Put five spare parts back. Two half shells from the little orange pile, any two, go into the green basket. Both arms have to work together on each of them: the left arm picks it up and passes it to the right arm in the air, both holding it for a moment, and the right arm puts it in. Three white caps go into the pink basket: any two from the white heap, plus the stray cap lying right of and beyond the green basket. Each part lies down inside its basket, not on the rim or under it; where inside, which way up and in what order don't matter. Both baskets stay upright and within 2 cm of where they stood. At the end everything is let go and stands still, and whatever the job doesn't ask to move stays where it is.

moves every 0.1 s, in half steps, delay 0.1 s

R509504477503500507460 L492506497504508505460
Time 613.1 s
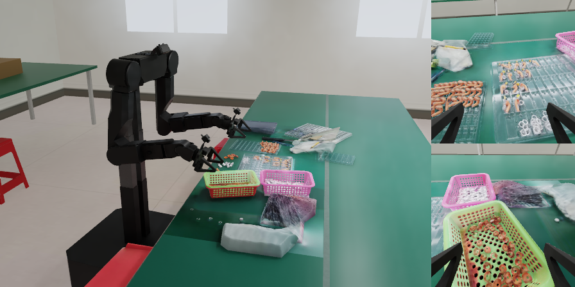C520 R502674649588536468466499406099e386673680 L542674757588535467464502407099e433672810

R517506455505500513460 L484508491510518509460
R528498427504502516460 L482508492515524511460
R529500414505504518464 L479510489515526511464
R524504433505502513480 L482500487511522507480
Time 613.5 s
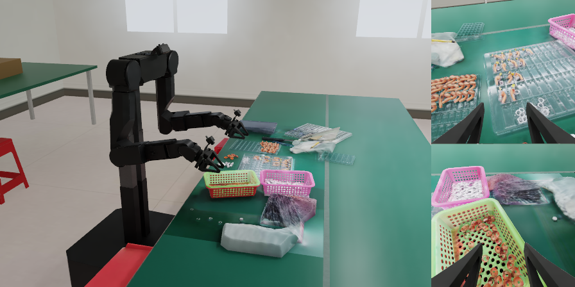C520 R505675642584545470467499406044e391672674 L539678756580545460454504412043e435671814

R522510434506502515492 L482498487511522507493
R521514432508502521500 L480500486512524510500
R521508432504504516500 L483498489512520508500
R525500431503504514500 L487494488511522507500
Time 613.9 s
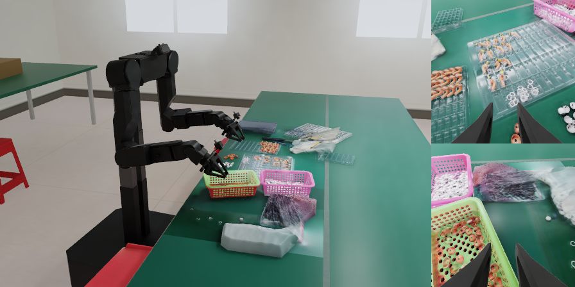C520 R510676630578555472466500406029e399669664 L534682754569555453441506420029e438668820

R523512431508502521500 L484494480511526507500
R522510434506502517500 L491494488512522504500
R522502428506502515500 L489498489511522507500
R521512430507502519500 L484504485512524510500
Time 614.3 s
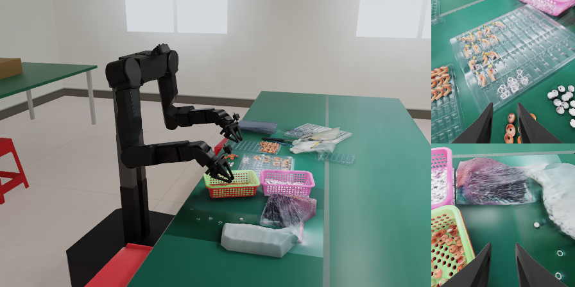C520 R514677619572565474466500406029e407665655 L531682752557563448429507430029e443666825

R519512433505504518500 L489504489512520508500
R522508434506502517500 L489506489512520508500
R522514434510502520500 L486512490515524511500
R519514437507504519500 L489510493512520510500
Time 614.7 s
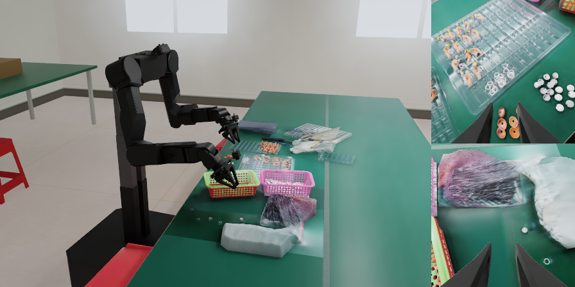C520 R518679607564574477465500406029e416658647 L526684749544571445419505442029e449664827

R518524442506502517500 L491510493514520510500
R516544447506500517500 L484516491515526511500
R508548454506502517500 L491512493512520508500
R501546468504502511500 L496524500511514507500
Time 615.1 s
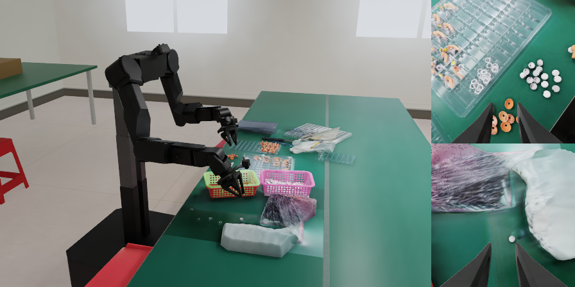C520 R523683597556580479465501406029e424651640 L523686747529579445410503456029e456662829

R499548481501502508500 L492534497509514507500
R495550487502502510500 L492538497510514509500
R498538490502500506500 L498528501507510506500
R501520491 L501516502505506502500
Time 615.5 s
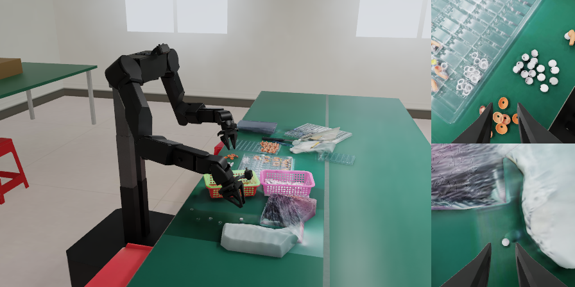C520 R523691594552583481464501407029e427647637 L520692745520582447407500464029e459660829

R499514492 L501516504
R498514494 L503516503
R498514494 L503518503
R500514496 L501518504
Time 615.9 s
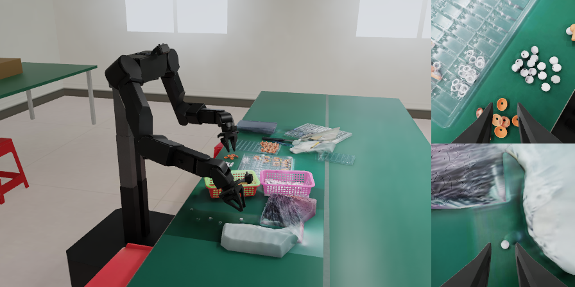C520 R523694593552583481464501407029e428647637 L520694745519583447406499466029e460660829

R500512496 L501518502
R501512497 L499520503
R501508497 L499518503
R502504499 L498510501
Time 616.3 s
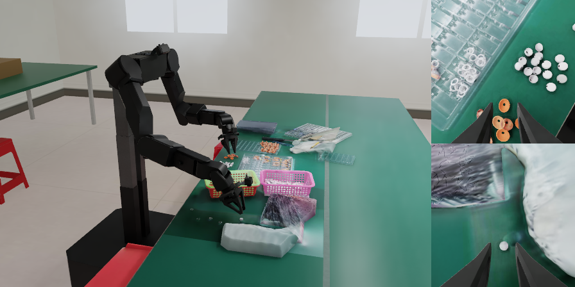C520 R523697593552583481464501407029e429646637 L521697746519583448406500466029e460660829

L498506501
L496506501
L496506501
L498504501
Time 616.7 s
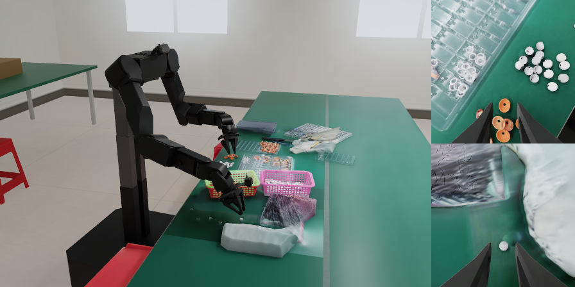C520 R523697593552583481464501407029e429646637 L521697746519583448406500466029e460660829

hold
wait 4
R500514500 L500512500
R498524501 L500522500
R495526504 L498520501
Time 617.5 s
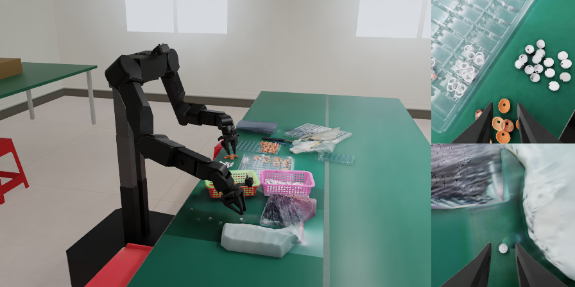C520 R524698592552583480464500407029e429646637 L521699746519583448406501466029e460660829

R496524506 L500518500
R500520504 L499516498
R500520504 L499518498
R502514506 L499510496
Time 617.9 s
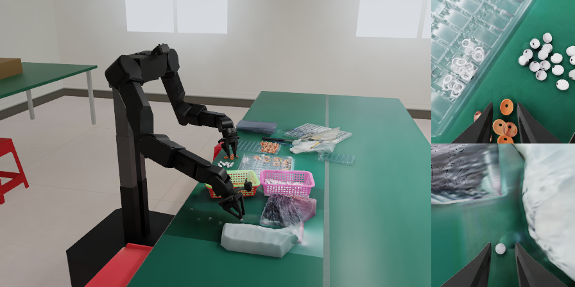C520 R523702592552583480464500407029e430645636 L521702746519584449406501466029e460660829

R502514506 L498510494
R503516507 L498512494
R503518507 L498516494
R502516510 L498510494
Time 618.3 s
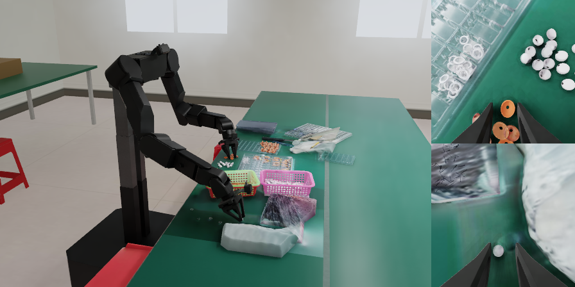C520 R523704591552583479464500407029e431644636 L521704746520584449406501466029e460660828

R502510512 L497508497
R504506511 L497508497
R504506511 L497506497
R502506512 L497506497
R503506514 L497506497
R502506512 L497506497
R506502511 L497506497
R506502511 L497506497
R506504511 L497506497
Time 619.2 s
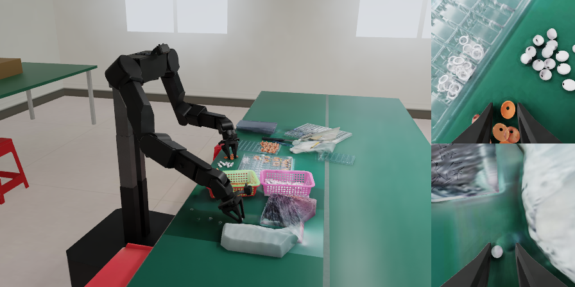C520 R523705591552583479464500407029e431644636 L521705746520583448406502466029e460660828

R504502509 L497506497
R500504504 L497506497
L497506497
L497508497
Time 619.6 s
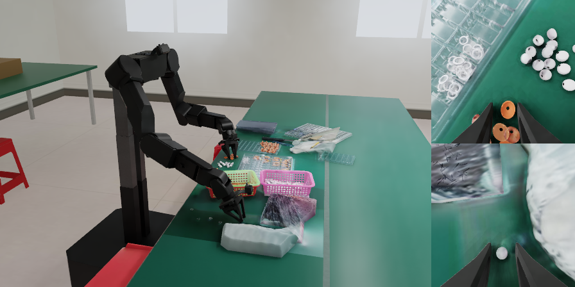C520 R523705592552583480464500407029e432644636 L522705746520583448406502466029e460660828

L497506497
R497506503 L497506497
R497510503 L497506497
R495510504 L497506497
R492510501 L497506497
R492510501 L497506497
R492510501 L497506497
R492510501 L497506497
R492510501 L497506497
R492510501 L497506497
R492510501 L497506497
R492510501 L497506497
R492504501 L498500494
R490498502 L497494493
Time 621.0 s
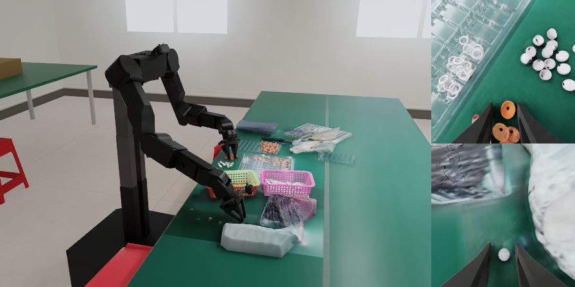C520 R524705592553583480464500407029e432644637 L522705746520583448406502466029e460660828

R494496500501502502480 L496494491499500503479
R497498499500502500480 L497494493499500503478
R496498495500502500488 L500494494498500501488
R494498489 L500496496
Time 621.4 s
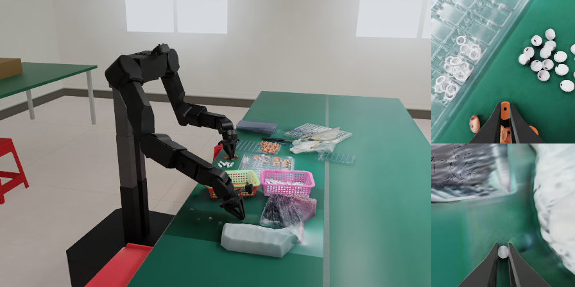C520 R524705594552583481465500406012e431645637 L521705746519584449406501467010e460661828

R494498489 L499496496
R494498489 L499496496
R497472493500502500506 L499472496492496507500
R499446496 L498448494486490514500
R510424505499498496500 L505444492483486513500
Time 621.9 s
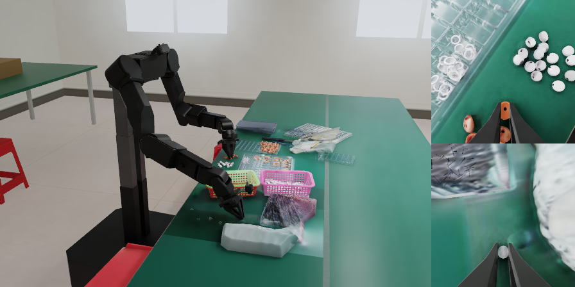C520 R522705595549585482465500406012e431646637 L519703745514584448407493465010e460661828

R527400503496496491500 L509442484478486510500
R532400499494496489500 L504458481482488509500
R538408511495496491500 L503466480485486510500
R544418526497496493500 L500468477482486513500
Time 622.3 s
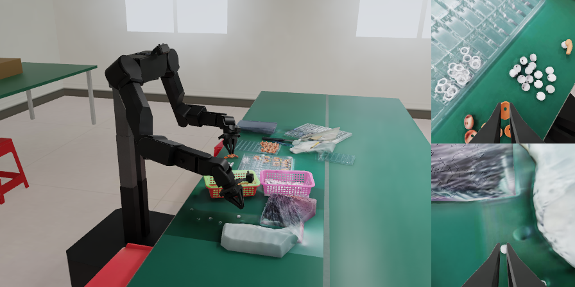C520 R523694597548586482466499406008e429648639 L520696743511579440412480458010e459662826

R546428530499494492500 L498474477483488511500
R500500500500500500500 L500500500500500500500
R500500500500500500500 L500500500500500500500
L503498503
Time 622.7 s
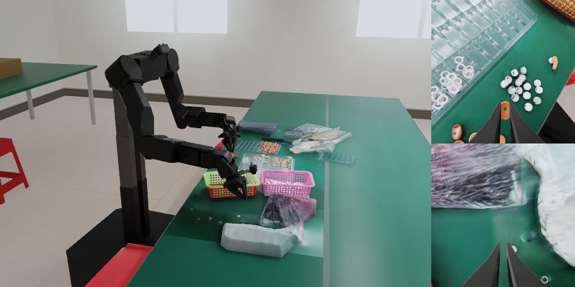C520 R526689601548586483468500405008e430648640 L519694739509575435415471455010e457664823

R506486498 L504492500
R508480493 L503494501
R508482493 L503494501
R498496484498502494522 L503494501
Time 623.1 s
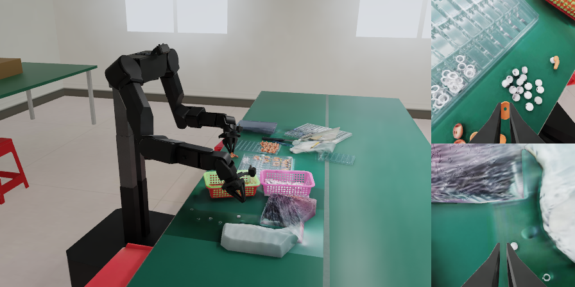C520 R525690601547587484468500405008e429649640 L520694739509575435415471455010e457664823

R491504478496504491522 L503494501
R482512475497506493514 L502494499
R473518474496506495500
R476518477
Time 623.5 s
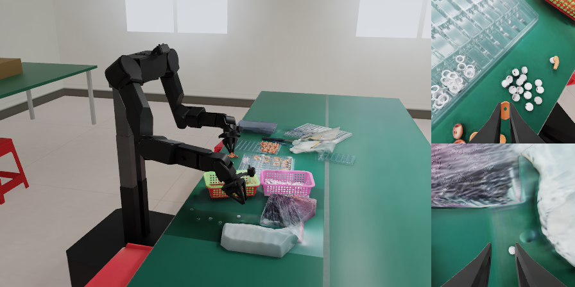C520 R525691600551584482466500406028e428649640 L519694739509575435415471455010e457664823

R487512482
R493508481
R491510482
R487516482498502501500
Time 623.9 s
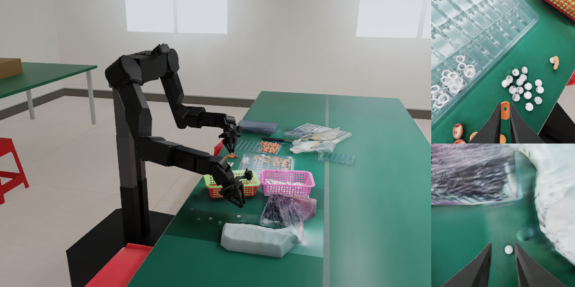C520 R523694599552583481465500406028e427650640 L520694739509575435416471455010e457664823

R489512483
R490506485
R491502486
R493498488
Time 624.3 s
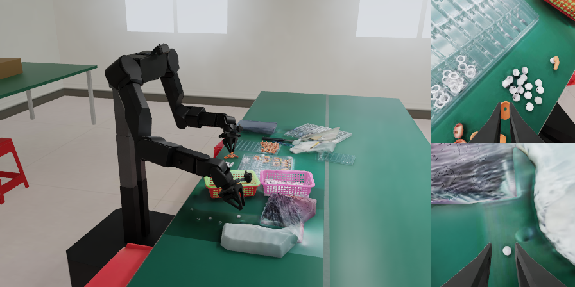C520 R523695598553583481465500406028e426650640 L520694739509575435416471455010e457664823

R493498488
R492498486
R494498489
R496500495
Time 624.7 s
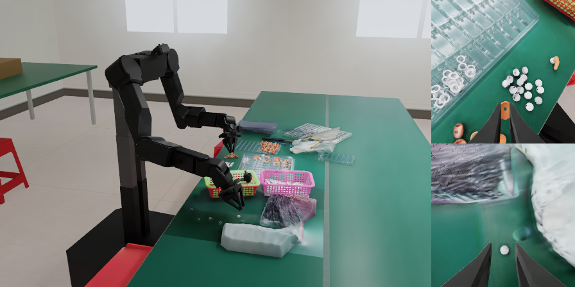C520 R522695597552583480465500406028e426650640 L520694739509575435416471455010e457664823

hold
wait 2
R497516503
R494528507
R490534508
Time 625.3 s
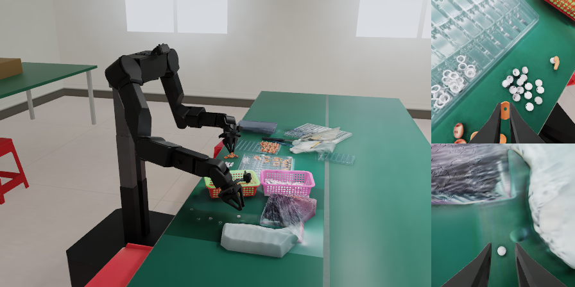C520 R522695596553582479464499407028e426650639 L520694739509575435416471455010e457664823

R491536510
R495530510
R498526511
R501522513
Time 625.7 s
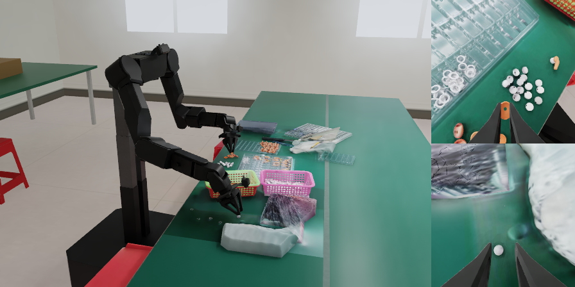C520 R521700596553582478464499407028e425650639 L520694739509575435416471455010e457664823

R501524515
R503524514
R502524512
R505520513
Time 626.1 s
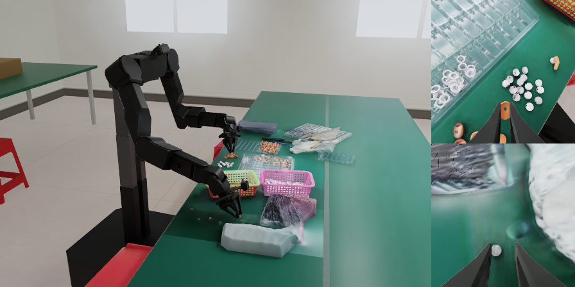C520 R520703595553582478463499407028e426650639 L520694739509575435416471455010e457664823

R503516514
R501516515
R502514516
R502514516
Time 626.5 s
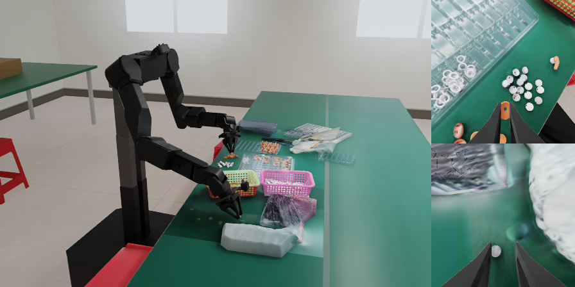C520 R521703595553582478463499407028e426650639 L520694739509575435416471455010e457664823

R502514516
R504512516
R503512514
R503512514
R501512515
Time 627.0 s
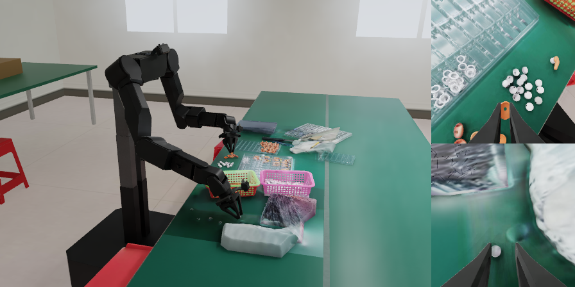C520 R521703595553582478464499407028e426650639 L520694739509575435416471455010e457664823

R501512515
R501500515
R502488516
R506486521
R510488520
